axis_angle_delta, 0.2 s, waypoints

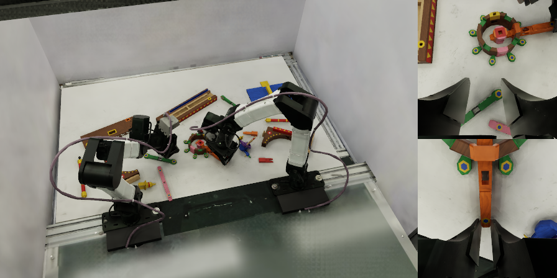R 164 -73 21, 18 13 -97, 61 -79 0, 14. L 244 116 71, 39 -77 -51, -89 -45 0, 50. Camera -595 162 1148, 61 -14 -78, -22 -98 0

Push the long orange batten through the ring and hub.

right position: 0.4 0.4 0.2; rotation: 0.22 -0.40 0.89 0.8; gripper: 1.2
left position: 0.0 0.0 -0.1; rotation: -0.65 -0.09 0.75 0.8; gripper: 5.0
